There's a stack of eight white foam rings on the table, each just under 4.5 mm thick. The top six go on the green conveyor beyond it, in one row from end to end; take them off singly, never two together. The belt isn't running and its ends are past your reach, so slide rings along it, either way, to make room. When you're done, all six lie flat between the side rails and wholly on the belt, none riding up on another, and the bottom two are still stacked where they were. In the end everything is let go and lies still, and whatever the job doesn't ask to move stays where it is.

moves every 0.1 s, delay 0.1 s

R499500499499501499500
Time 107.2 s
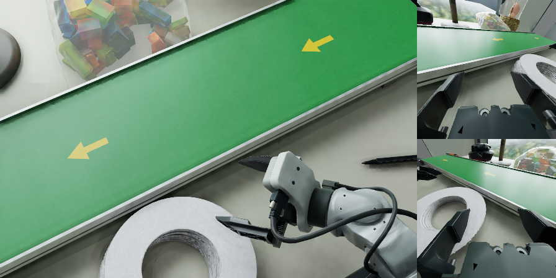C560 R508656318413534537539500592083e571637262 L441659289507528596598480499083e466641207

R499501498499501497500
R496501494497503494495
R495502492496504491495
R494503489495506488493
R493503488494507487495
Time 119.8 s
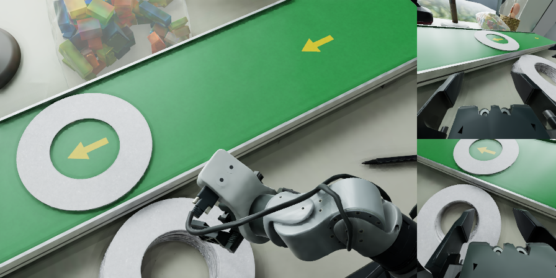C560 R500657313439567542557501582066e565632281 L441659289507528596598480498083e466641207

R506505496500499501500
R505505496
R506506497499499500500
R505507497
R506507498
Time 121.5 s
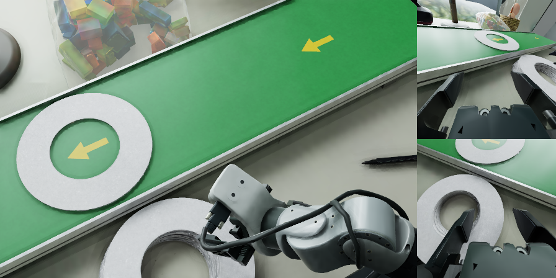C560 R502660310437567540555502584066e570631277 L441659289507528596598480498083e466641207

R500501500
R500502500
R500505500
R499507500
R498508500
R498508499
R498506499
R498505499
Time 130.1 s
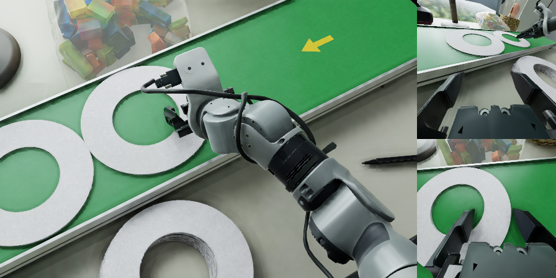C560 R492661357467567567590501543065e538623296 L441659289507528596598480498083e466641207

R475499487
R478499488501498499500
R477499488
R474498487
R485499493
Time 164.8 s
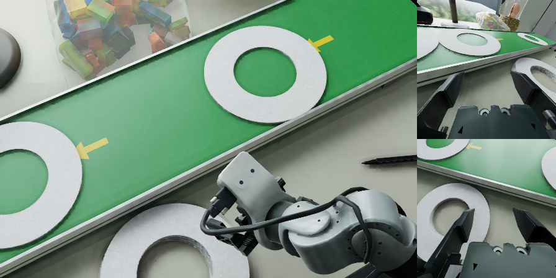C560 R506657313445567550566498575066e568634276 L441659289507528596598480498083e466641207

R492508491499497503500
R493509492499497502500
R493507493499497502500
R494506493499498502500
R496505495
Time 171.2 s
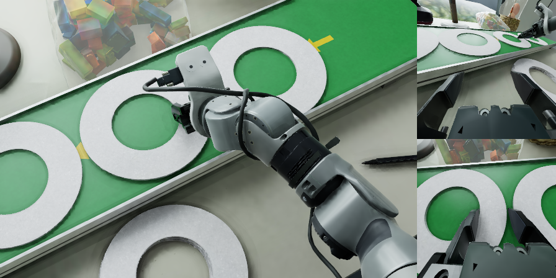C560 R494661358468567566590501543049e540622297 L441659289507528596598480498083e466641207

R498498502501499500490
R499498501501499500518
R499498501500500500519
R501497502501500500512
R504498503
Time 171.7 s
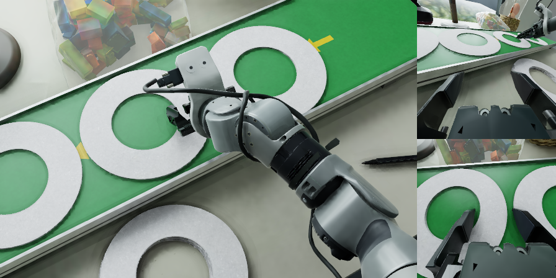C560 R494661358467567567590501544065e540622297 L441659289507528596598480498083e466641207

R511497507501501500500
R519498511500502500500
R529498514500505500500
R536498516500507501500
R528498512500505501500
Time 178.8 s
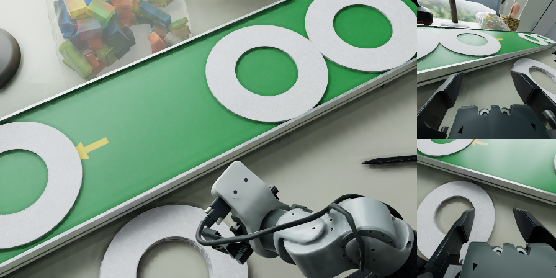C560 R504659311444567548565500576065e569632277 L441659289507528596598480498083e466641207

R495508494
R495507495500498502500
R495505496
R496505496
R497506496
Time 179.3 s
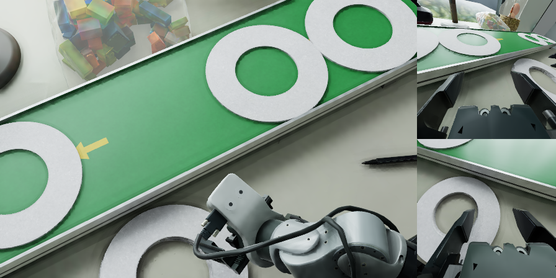C560 R503663309442567547563500578065e570633275 L441659289507528596598480498083e466641207

R497506496499499501500
R496503497
R497501498
R497499499
R497498499
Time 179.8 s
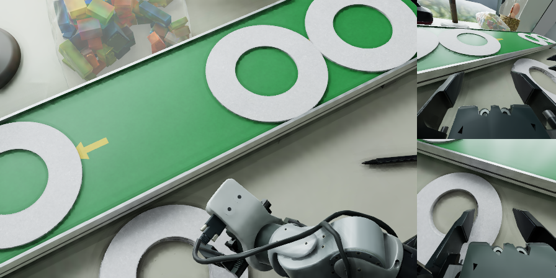C560 R502665309442567546562500578065e570633275 L441659289507528596598480498083e466641207

R497498499
R497498498
R498498499
R498498499
R499499499
hold
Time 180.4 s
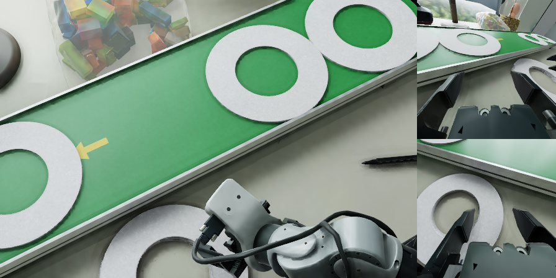C560 R502665308441567546562501579065e569633275 L441659289507528596598480498083e466641207

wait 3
R500501500
R500502500
R499504500
R499507500
R500510500
R500510500
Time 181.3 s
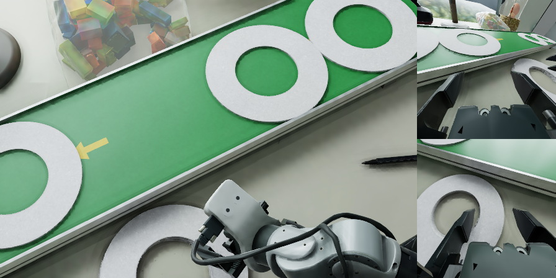C560 R501665308441566546562501579065e569634274 L441659289507528596598480498083e466641207

R500508499
R500506499
R500505499
R500503499
R500503499
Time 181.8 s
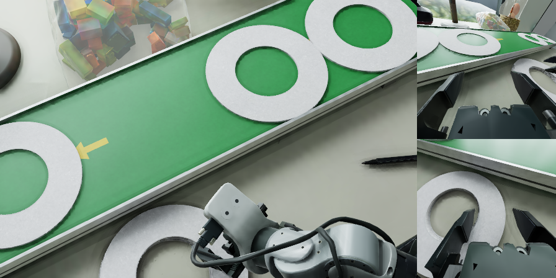C560 R501667309441566546562501578065e569634274 L441659289507528596598480498083e466641207

R500502499
R500502499
hold
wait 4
R500500500500500500476
R500500500500500500476
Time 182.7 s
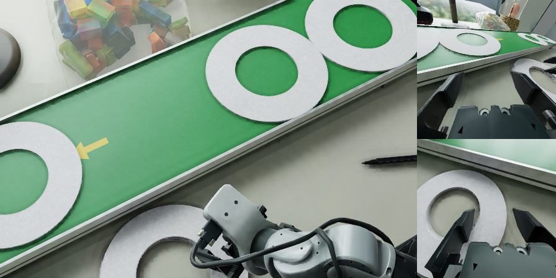C560 R501668308441567546562501579060e569634274 L441659289507528596598480498083e466641207

R500500500500500500487
R500500500500500500493
R500496500500500500493
R501492500500500500493
R501480498500500500504
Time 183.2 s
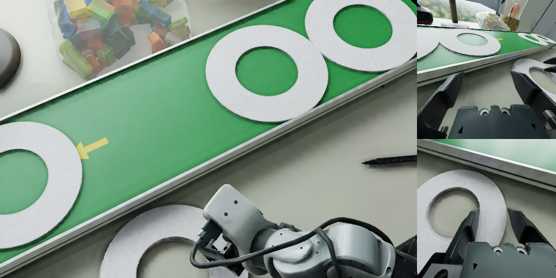C560 R501668308441567545562501579048e569634275 L441659289507528596598480498083e466641207

R501470498
R502463498
R503460498500500501490
R500465507500502501504
R498472515499503500500
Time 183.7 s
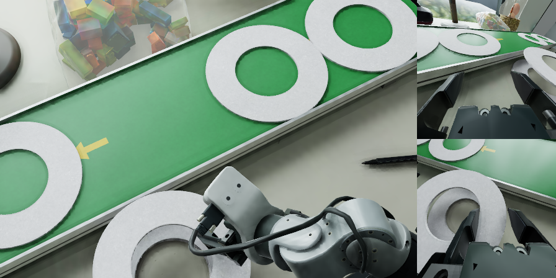C560 R501654308441566547562500578048e567633279 L441659289507528596598480498083e466641207

R496485528499507499500
R496495535498509499500
R497501533498509499500
R497504535499510499500
R495504538499510500500
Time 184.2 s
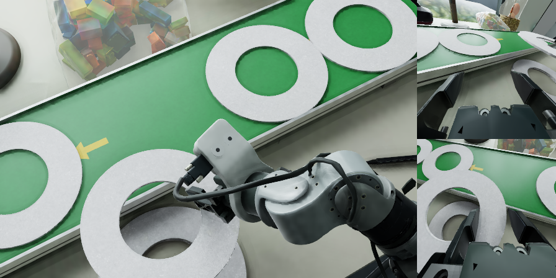C560 R499648320445566552569501572048e561629288 L441659289507528596598480498083e466641207

R495504542500511500500
R495504544500512500500
R495504544500512500500
R495504544500512500500
R496504544500512499500
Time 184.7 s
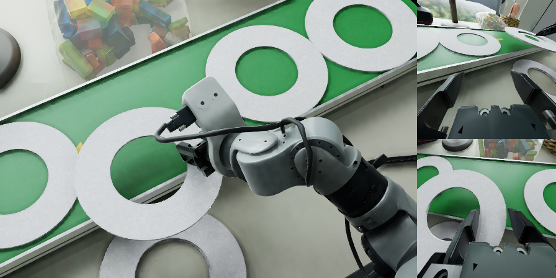C560 R495650339455567559580501560048e552626293 L441659289507528596598480498083e466641207

R496504544501512499500
R496504541501511500500
R498507536501510500500
R499507530501508500500
R499506524501506500500
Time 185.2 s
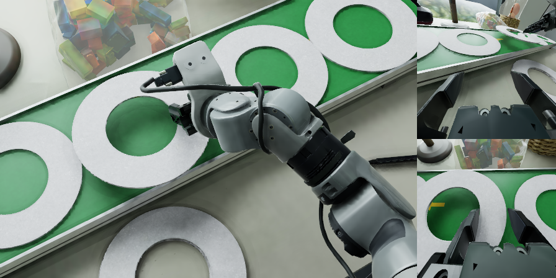C560 R493654354464567565588501547048e543622297 L441659289507528596598480498083e466641207

R499506516501504500500
R500507510502503500500
R499506507
R498501505
R500501503
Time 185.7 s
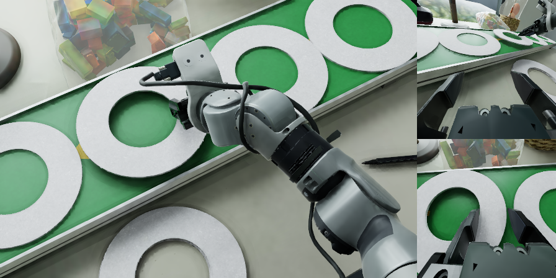C560 R493658358467568566590501544048e540621298 L441659289507528596598480498083e466641207

R499501502
R499503502
R498501502
R499501502
R499501502
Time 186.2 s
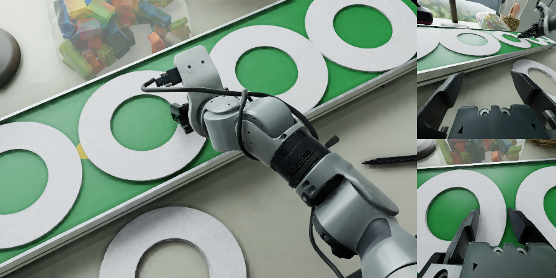C560 R493660358467567567590501544048e540622297 L441659289507528596598480498083e466641207

hold
hold
hold
hold
R500499500500500500514
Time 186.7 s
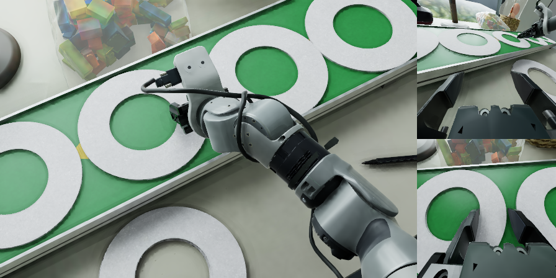C560 R493661358467566567590501544048e540622297 L441659289507528596598480498083e466641207

R500499500500500500511
R500498500500500500506
R499497501
R499494501
R499492501
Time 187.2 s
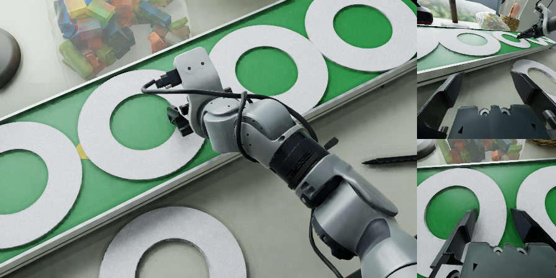C560 R493661358467567567590500544058e540622297 L441659289507528596598480498083e466641207

R499485501
R500478501501499502500
R501474499503496503500
R502474496505493504500
R504477491506489505500
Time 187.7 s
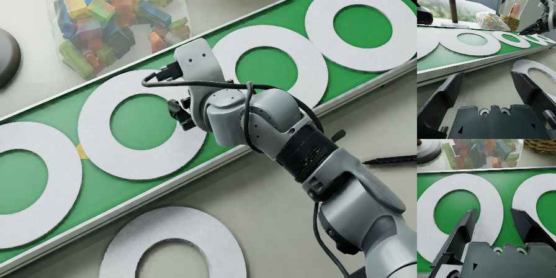C560 R494655357465566566589500547058e543621298 L441659289507528596598480498083e466641207

R505480488507485506500
R504480486508483508500
R503479485509482509500
R503479485509481510500
R504478486509481510500
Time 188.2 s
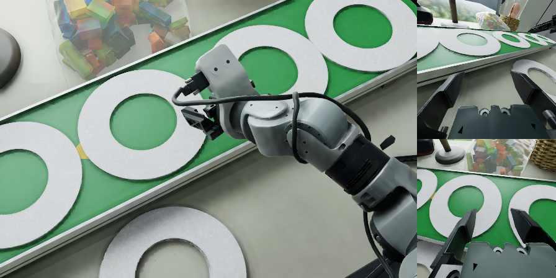C560 R498650351446557562576501565058e556622295 L441659289507528596598480498083e466641207

R505478487509482510505
R506477488509483511505
R507476489508483512505
R508476489508483512500
R508477491507484511500
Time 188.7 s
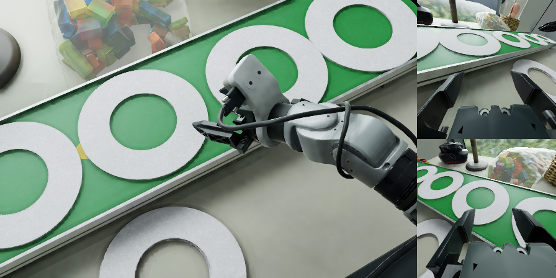C560 R501644344422541547552503585064e568620290 L441659289507528596598480498083e466641207

R508480493506486510500
R508484497505491507500
R507488500504495505500
R506491502503498503500
R505494504
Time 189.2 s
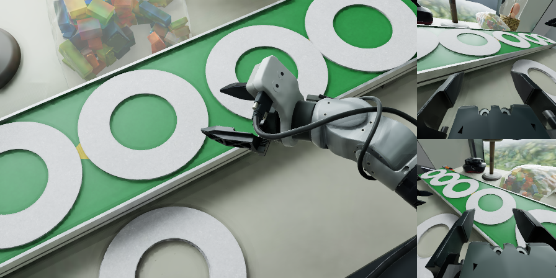C560 R502639340412531535538503592065e572619288 L441659289507528596598480498083e466641207

R505495505
R505495505
R505495505
R503497504
R502498502
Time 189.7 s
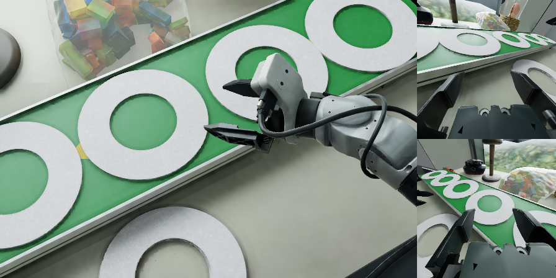C560 R503638341412530536539502592065e572619288 L441659289507528596598480498083e466641207

R502499501
hold
hold
hold
hold
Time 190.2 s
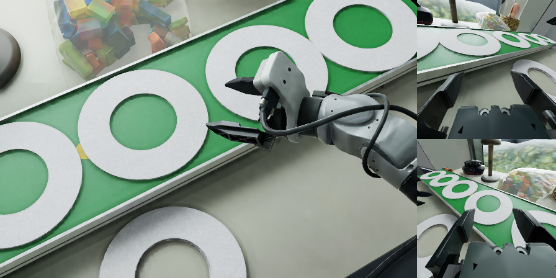C560 R504638341412530537539502592065e572619288 L441659289507528596598480498083e466641207

hold
hold
hold
hold
hold
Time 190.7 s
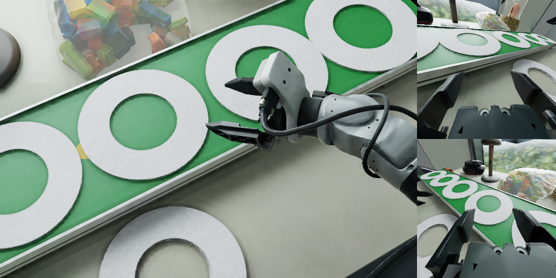C560 R504638341412530537539502592065e572619288 L441659289507528596598480498083e466641207

hold
hold
hold
hold
hold
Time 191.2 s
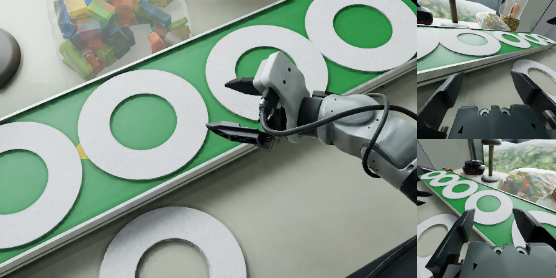C560 R504638341412530537539502592065e572619288 L441659289507528596598480498083e466641207

done
